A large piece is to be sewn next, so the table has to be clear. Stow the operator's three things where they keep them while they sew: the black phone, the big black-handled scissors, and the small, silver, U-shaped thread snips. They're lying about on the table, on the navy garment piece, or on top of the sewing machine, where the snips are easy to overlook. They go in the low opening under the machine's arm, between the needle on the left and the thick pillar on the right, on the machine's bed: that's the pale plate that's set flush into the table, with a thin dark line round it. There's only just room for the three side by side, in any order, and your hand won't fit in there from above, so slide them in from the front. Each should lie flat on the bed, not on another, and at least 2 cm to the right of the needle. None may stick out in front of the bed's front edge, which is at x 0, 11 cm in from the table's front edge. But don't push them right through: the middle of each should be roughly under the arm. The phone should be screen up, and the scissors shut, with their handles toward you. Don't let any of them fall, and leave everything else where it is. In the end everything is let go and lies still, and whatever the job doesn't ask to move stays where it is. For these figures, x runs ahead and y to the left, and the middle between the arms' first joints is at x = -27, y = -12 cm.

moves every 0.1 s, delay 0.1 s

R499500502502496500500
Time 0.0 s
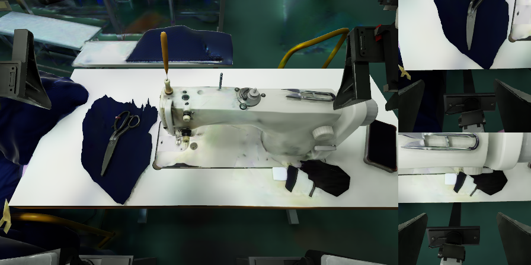C558 R574569305503589545600497497087 L424568307502590543600499499087

R498500504505492500500
R495500508509486500500
R493498507512482500500
R492494505513479501500
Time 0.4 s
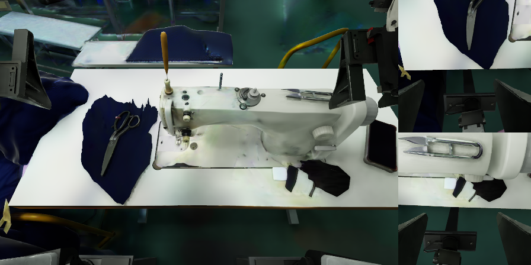C558 R573571309499587549600497507087 L424568307502590543600499499087

R492493505514478501500
R491494507514476502500
R490495507514476502500
R490495507514475503500
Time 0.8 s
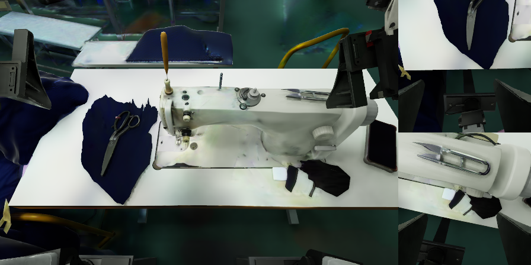C558 R572571312487580558596496527087 L424568307502590543600499499087

R489494507515475504500
R489493508515475504500
R488493508515474505500
R489493508515474506500
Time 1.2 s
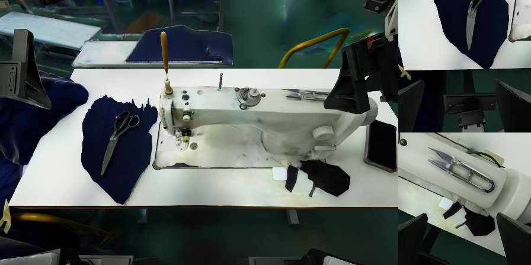C558 R571572315471573562588496547087 L424568307502590543600499499087

R489495510515474506500
R489497512514474507500
R489499513513474508500
R490498512513474509500
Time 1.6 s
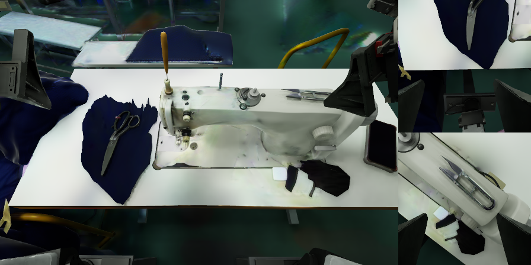C558 R569573318452564560575495566087 L424568307502590543600499499087

R491494513514475509500
R493491514517476508500
R495491513518478507500
R497490511516482505500
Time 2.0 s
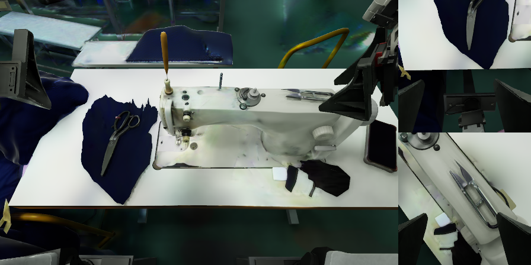C558 R567576320433556549559500581087 L424568307502590543600499499087

R499491510515488503500
R500492509513493501500
R499494506510497501500
R499499504506498502500
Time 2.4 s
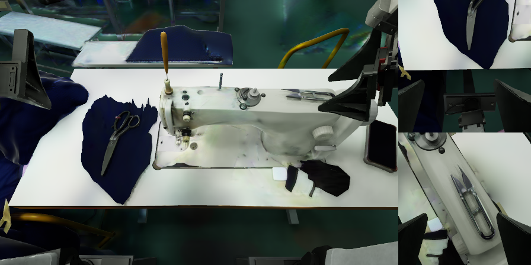C558 R567577323428551547551493586087 L424568307502590543600499499087

R499500501504499502500
R498498500504499502500
R499496501504500502500
R499494500503500502500
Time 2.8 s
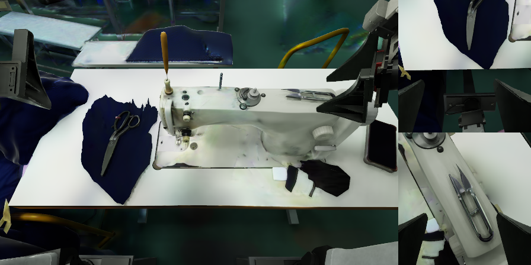C558 R567578323427550547550492586087 L424568307502590543600499499087

R499493500503500502500
R499493500503500502500
R499493500503500502500
R498495499
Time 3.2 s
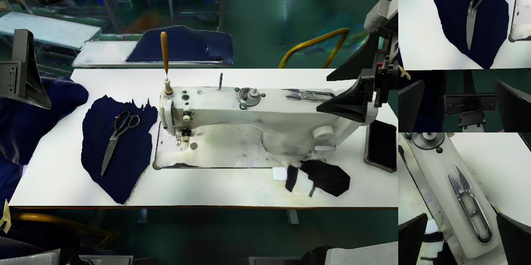C558 R567578323427549547550491586087 L424568307502590543600499499087

R499496499
R499497499
R499498499
hold
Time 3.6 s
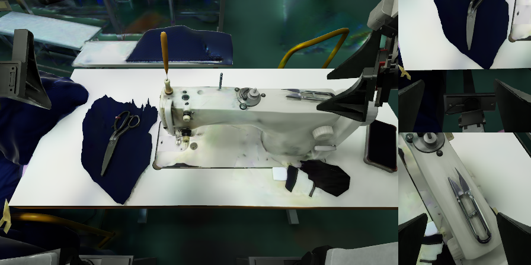C558 R566577323426547548550491586087 L424568307502590543600499499087

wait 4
R502507502497500501500
R503511503496500502500
R504514504495500502500
R504514505495500502500
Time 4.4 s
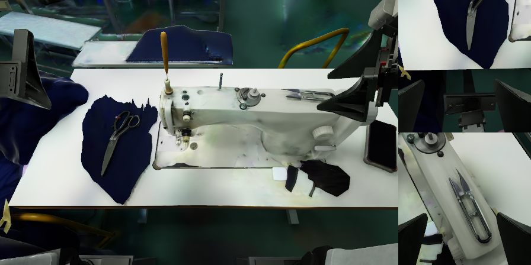C558 R566577323426547548550490586087 L424568307502590543600499499087

R505516505494500502500
R504517504495500502500
R504518505495500502500
R504516504495500502500
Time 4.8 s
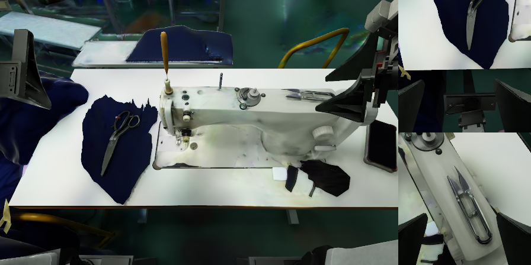C558 R567579323425547547550494586087 L424568307502590543600499499087

R504516504496500501500
R504516504497500501500
R504514504
R504511504
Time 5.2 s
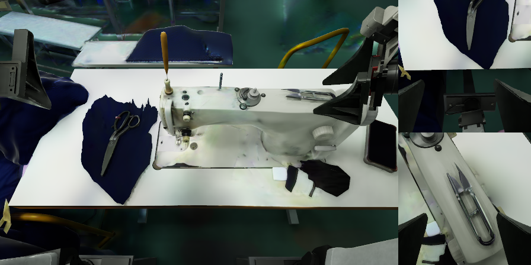C558 R567581324425548546550496586087 L424568307502590543600499499087

R504510504
R504510504
R504510503
R503509504
R503508503
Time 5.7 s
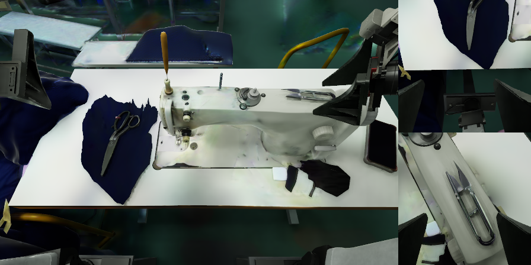C558 R567583324425548546550496586087 L424568307502590543600499499087

R502505502
R501503500
hold
hold
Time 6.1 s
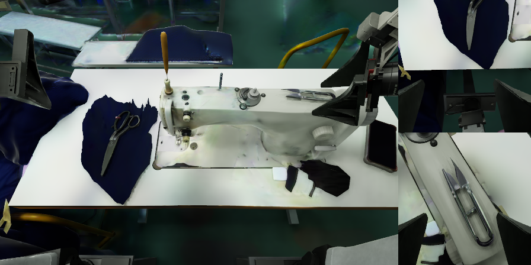C558 R567584324425548545550498586087 L424568307502590543600499499087

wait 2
R500501500500500500491
R500501500500500500491
R500501500500500500460
R500500500500500500460
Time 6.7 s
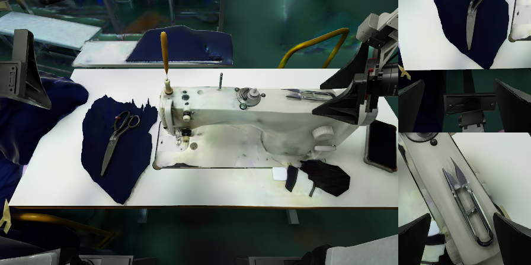C558 R568584325425548545550497587063 L424568307502590543600499499087

R500501500499500500460
R500501500499500500460
R500500500500500500469
R500501500499500500475
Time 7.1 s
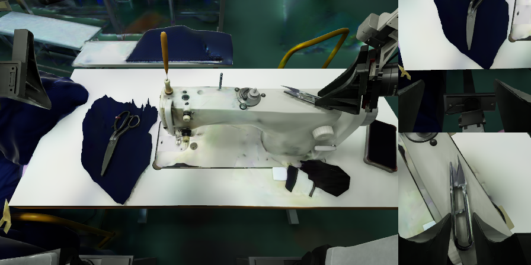C558 R567584325424547545550497587026 L424568307502590543600499499087

R500501500499500500475
R500501500499500500475
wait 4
R500493497503502499490
R499486494506503498490
R493482480506504498490
R487477467505505499490
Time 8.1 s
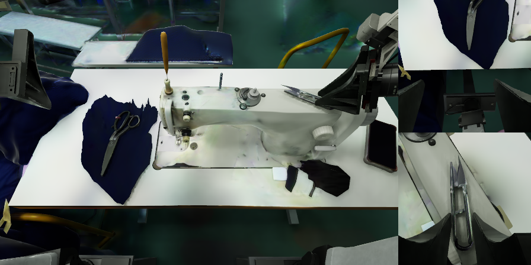C558 R567584323426548547551496586026 L424568307502590543600499499087

R483473460506506499490
R487477470506505499490
R485486470503505500490
R483496467500505502490
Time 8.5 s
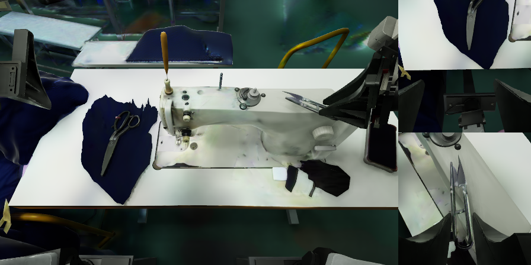C558 R563579313429547552555491583026 L424568307502590543600499499087

R480499461499506502490
R485496471501505501490
R484503475500506502490
R482514476499508503490
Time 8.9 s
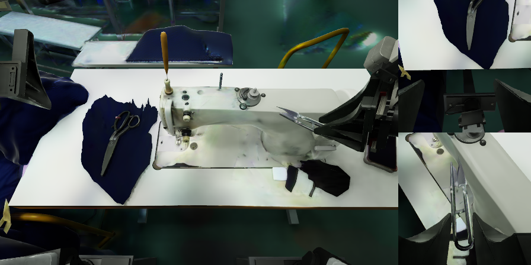C558 R558580303431547555559492580026 L424568307502590543600499499087

R477521470496509504490
R481512476496507503490
R481516483497507503490
R481526488498509503490
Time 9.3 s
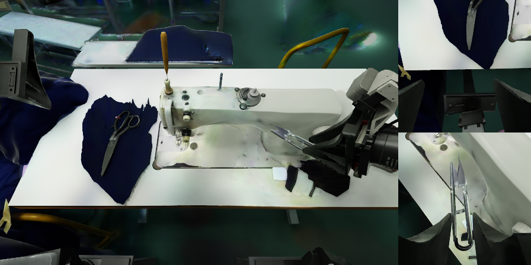C558 R554587297436547560565492575026 L424568307502590543600499499087

R480528485496509504490
R479529487495511505490
R481532493496512505490
R484529492494511505490
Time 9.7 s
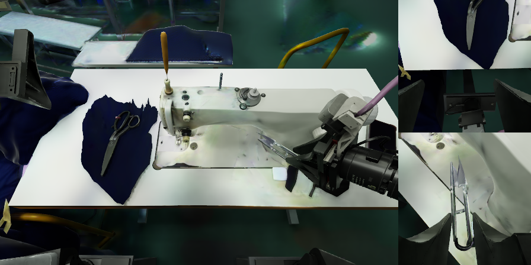C558 R548597295440546566570490570026 L424568307502590543600499499087

R485531496493514505490
R485532503496516504490
R488531502495516504490
R491529507495520505490
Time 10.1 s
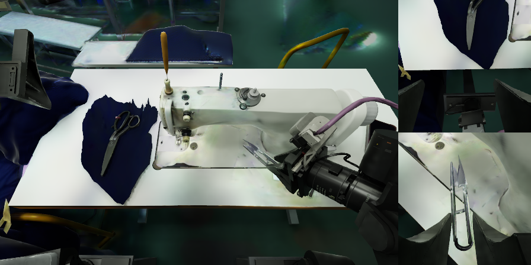C558 R543606295444545570575492565026 L424568307502590543600499499087

R491525515498523504490
R489522519498527504490
R492518522497530504490
R495515524497533503490
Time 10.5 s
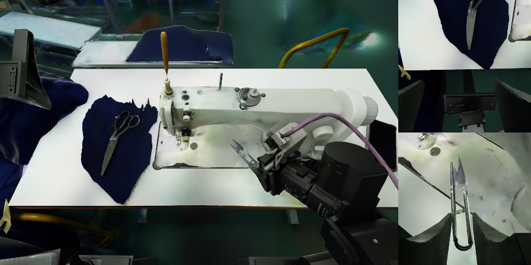C558 R535614300453543577584495555026 L424568307502590543600499499087

R496513524498535503490
R494515518500535503490
R492517513501535502490
R491521506501533502490
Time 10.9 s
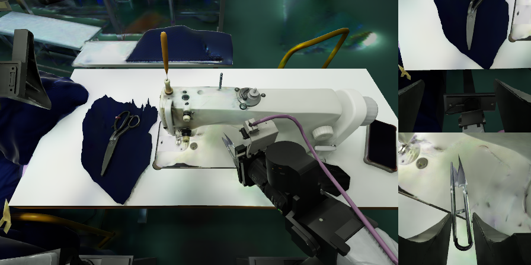C558 R528622305473548583594497533026 L424568307502590543600499499087

R490521503502532503490
R491512504505529505490
R491503511507527506490
R489496518509526508490
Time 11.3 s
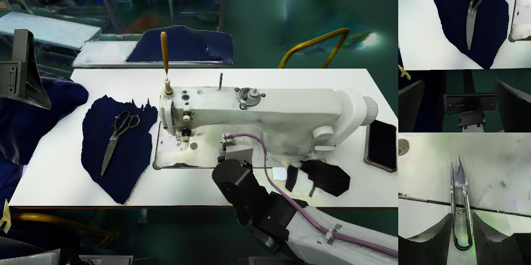C558 R524636302496555584599492510026 L424568307502590543600499499087

R490490523512519508490
R494488524514512507490
R498490522514507504490
R501493520513504501490
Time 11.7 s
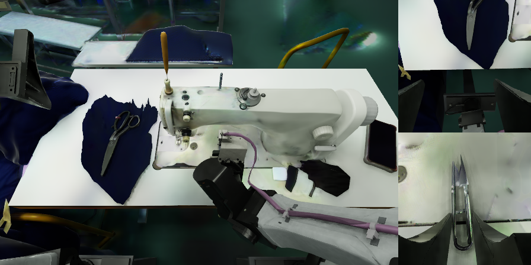C558 R520636308506547588600499494025 L424568307502590543600499499087

R506497516510503498490
R511501512508503495490
R511500509506503495490
R511502507504502495490
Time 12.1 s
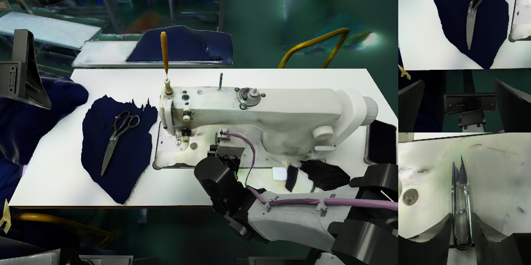C558 R518635314506535593600503492025 L424568307502590543600499499087

R510503506504502495490
R510504506504502495490
R510505504503502495490
R510505502502502495490
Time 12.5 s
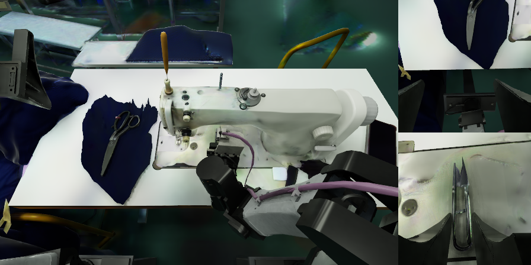C558 R518635318507530595600503492025 L424568307502590543600499499087

R510506501501501496490
R510506499500501496490
R509506498499501496490
R508506497499501496490
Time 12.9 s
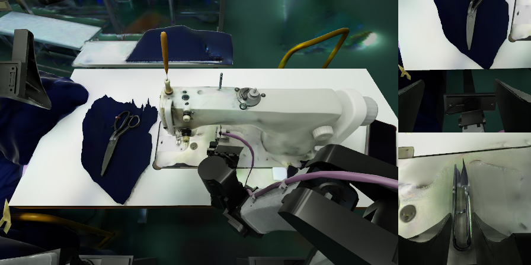C558 R519635319508527596600503491025 L424568307502590543600499499087

R509506496498501496490
R509506496498501496490
R508506496498501496490
R508506496498501497490
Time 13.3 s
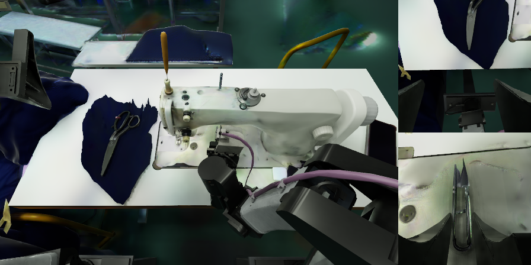C558 R519635319508527596600503491025 L424568307502590543600499499087

R508505496498501497490
R509502496498501496490
R510499497498501496490
R511499497498501496490
R510499497
R507498498
R505498498
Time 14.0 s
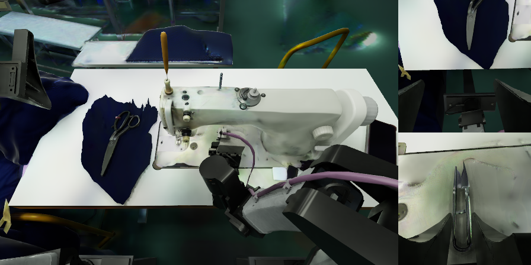C558 R521636318510529595600499490025 L424568307502590543600499499087

R503497498
R503497498
R503497499
R503497499
R501497499
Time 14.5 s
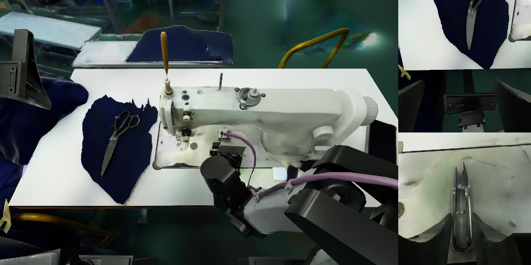C558 R522636318510529595599498490025 L424568307502590543600499499087

R499497500
R498497501
R498497501
R498497501
R498497501500499502514
R498497501500499502514
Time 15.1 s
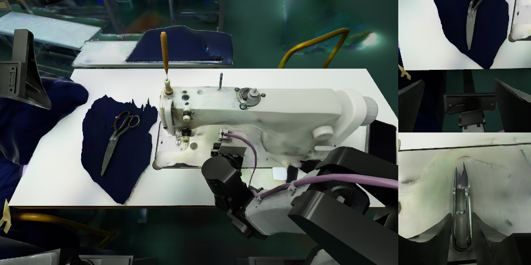C558 R523636318510530595599497490025 L424568307502590543600499499087

R497497502501499502512
R497496502
R497496502
R498498502
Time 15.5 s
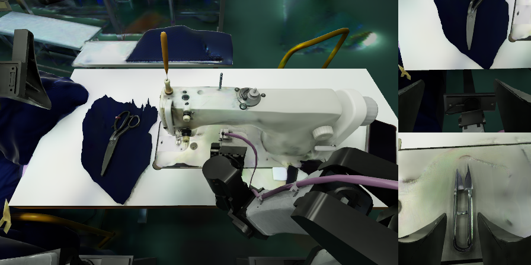C558 R523636318509530595600497491038 L424568307502590543600499499087

R497493503502500502500
R497488503503500503500
R496483504504500505500
R496481504505500505500
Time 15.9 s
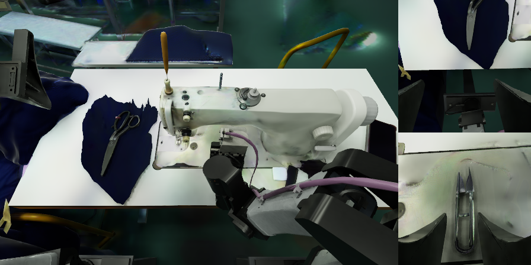C558 R522633318508528596600501491038 L424568307502590543600499499087

R497488503503500503500
R499494502
R499498501
R499498501
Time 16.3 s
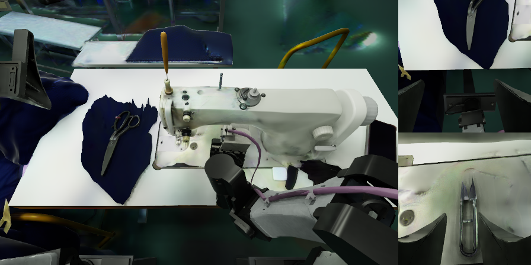C558 R521631319508525596600503491038 L424568307502590543600499499087

R499498501
R499498501
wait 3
R499494496
R499489492
R500486490500501502500
R502488488498502501500
R511489485496505502500
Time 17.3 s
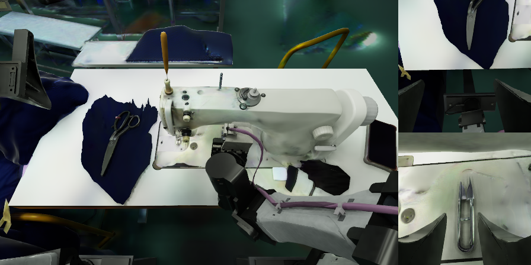C558 R523628316508529595600500491038 L424568307502590543600499499087

R519484484496506503500
R527480488498507506500
R533482491498508506500
R537490491496507504500
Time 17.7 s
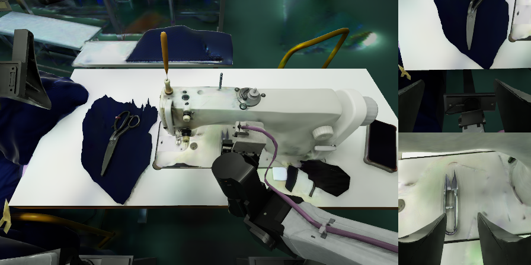C558 R530622311513534593599499487038 L424568307502590543600499499087

R538497490495504503540
R538498491494502503540
R537500490493501501531
R521504493494498500510
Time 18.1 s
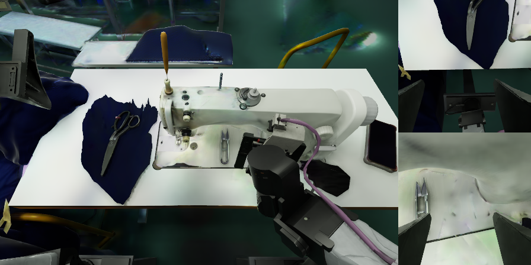C558 R547617308521538590597503477082 L424568307502590543600499499087

R520505492494496500505
R527507490491496499500
R531504490492496499500
R529503491492494500500
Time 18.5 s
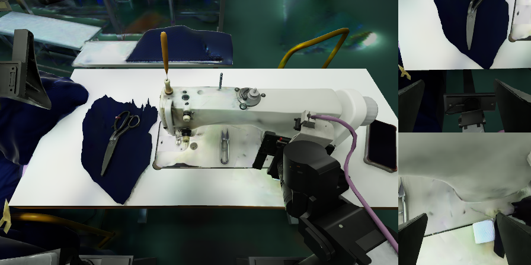C558 R556616306523543588597502474087 L424568307502590543600499499087

R528502492492492500500
R517501495494491500500
R515497498496489500500
R521494498496489501500
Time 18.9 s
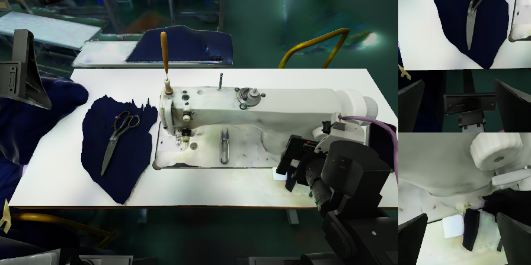C558 R569618301524550583596500473087 L424568307502590543600499499087

R516492500498491500500
R515489502499489500500
R520491501499489500500
R520491502499491500500
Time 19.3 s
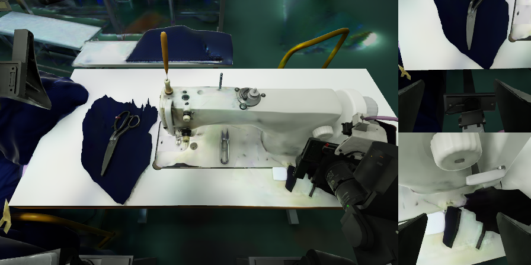C558 R581617299524553581596499473087 L424568307502590543600499499087

R519495503499490500500
R524496503500490500500
R529496503500491500500
R531495506502491499500
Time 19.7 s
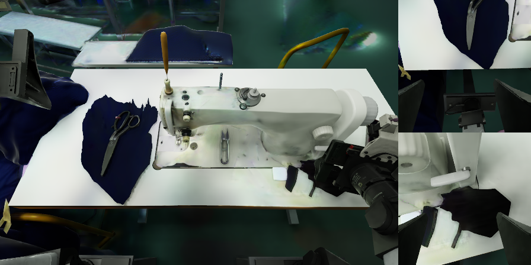C558 R591618296522557579596499474087 L424568307502590543600499499087

R533494508504491498500
R536495508504492498500
R523495508504493498500
R524495511505494498500
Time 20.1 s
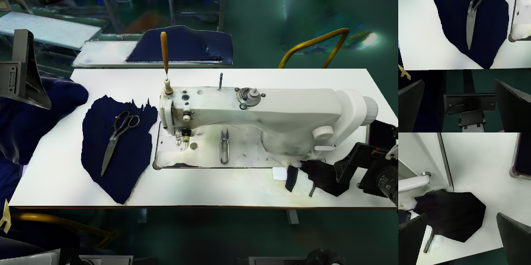C558 R603619296521556580597499475087 L424568307502590543600499499087

R530497512505495498500
R539500512504497499500
R526499510503497499500
R525499513503498499500
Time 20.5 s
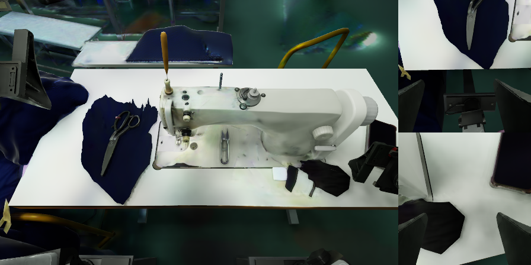C558 R614620298522554581597498475087 L424568307502590543600499499087

R531500517504499499500
R540503519504501499500
R538505522503502501500
R536506525503503501500
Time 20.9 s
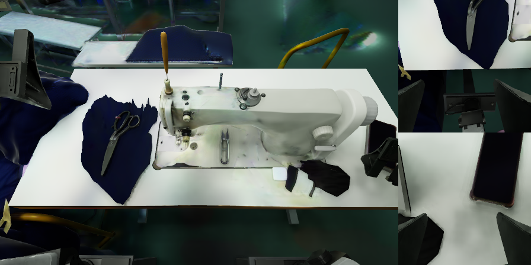C558 R625621303525551582596496474087 L424568307502590543600499499087

R536506528503504501500
R534508530502507502500
R534510531501509503500
R531511533501509503500
